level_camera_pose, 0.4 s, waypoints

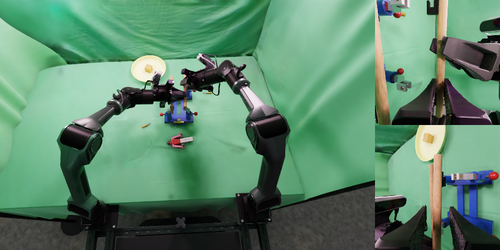R 5 703 551, -65 70 29, 73 69 -2, 32. L -11 703 495, 94 30 16, 29 -95 4, 11. Camera 883, 1 89 46, 100 -1 0
R501676388435570529573569498032 L497676374594530516529405504011

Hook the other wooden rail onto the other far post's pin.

R500677389435569530573569498032 L497676374594530516530405505001
